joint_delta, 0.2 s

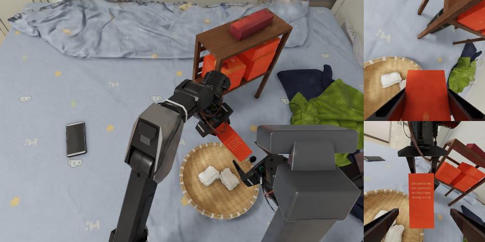R joints 70 100 -40 -43 -54 -21, 280 -29 236, 83 24 -50, 48 -76 44, 81. L joints -37 117 -118 54 -7 -63, 381 34 223, 12 -46 -88, 47 -76 46, 49. Camera 0 194 876, 53 -4 -85, -4 -100 2

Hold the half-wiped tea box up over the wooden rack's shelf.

R505518505448490473501 L497497507493503497457
